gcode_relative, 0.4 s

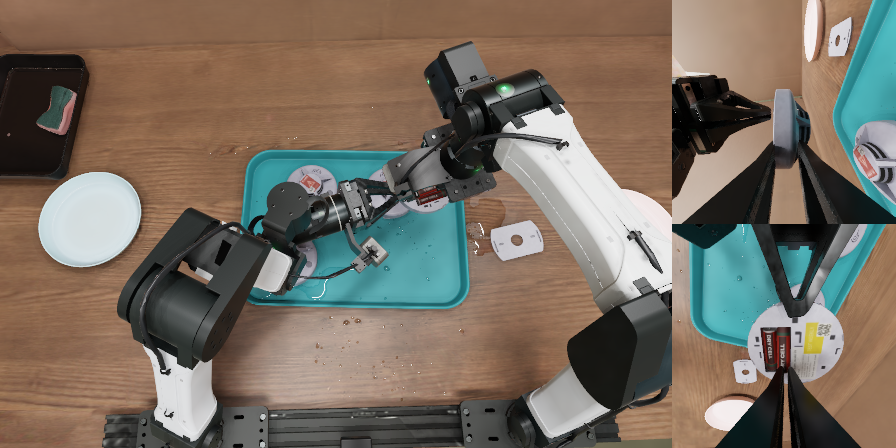R 352 -127 170, 14 2 -99, 94 30 14, 6. L 345 -61 138, 31 -95 -1, 11 5 -99, 23. Camera 63 35 809, 33 0 -94, -3 -100 -1

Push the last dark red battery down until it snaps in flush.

T1 G91 G1 X-1.1 Y-1.5 Z-17.9 A-1.2 B2.7 C0.0 S5.2
T2 G91 G1 X0.2 Y0.1 Z-1.5 A0.0 B0.0 C0.0 S0.0
